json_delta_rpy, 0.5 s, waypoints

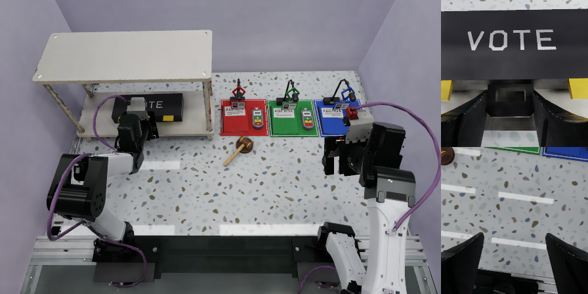R 198 -311 240, 73 10 -68, 13 -99 0, 75. L 424 280 91, 94 2 -35, 2 -100 0, 54. Camera -176 -5 964, 49 2 -87, 0 -100 -2

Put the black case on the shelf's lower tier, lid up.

{"right": {"position": {"x": 0.0, "y": -0.2, "z": -0.1}, "grip": 0.88}, "left": {"position": {"x": -1.2, "y": -1.2, "z": -1.6}, "rotation": {"roll": -0.2, "pitch": 0.2, "yaw": 0.0}, "grip": 0.87}}
